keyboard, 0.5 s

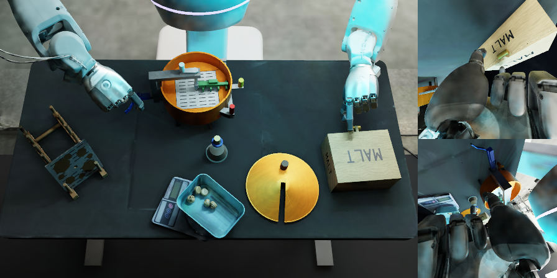R -206 1016 590, 21 97 13, -53 0 85, 35, tips -49 -75 199, -46 -121 201, -24 -78 97, -3 -79 92, 16 -86 82. L 407 1136 583, 5 83 -56, 3 -56 -83, 57, tips -52 66 197, -50 134 197, -24 80 99, -4 81 93, 15 86 83. Camera 1223, 0 91 43, 100 0 0

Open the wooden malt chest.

R> z2 L> d21 f8 s6 k2 q3 z3
